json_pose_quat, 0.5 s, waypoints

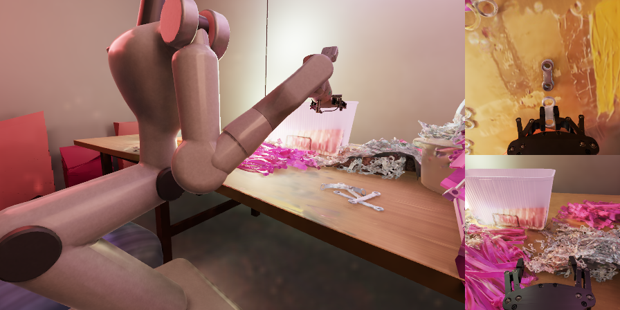R 461 -310 244, 92 28 -27, 30 -95 2, 70. L 343 313 65, 0 0 -100, -97 25 0, 13. Camera -311 -681 244, 66 72 -20, 74 -67 0
{"right": {"position": [0.461, -0.310, 0.244], "rotation": [0.084, -0.788, -0.125, -0.597], "gripper": 0.070}, "left": {"position": [0.343, 0.313, 0.065], "rotation": [0.000, -0.611, 0.792, -0.001], "gripper": 0.013}}

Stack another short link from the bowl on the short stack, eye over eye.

{"left": {"position": [0.340, 0.305, 0.057], "rotation": [-0.002, -0.609, 0.793, -0.001], "gripper": 0.007}}
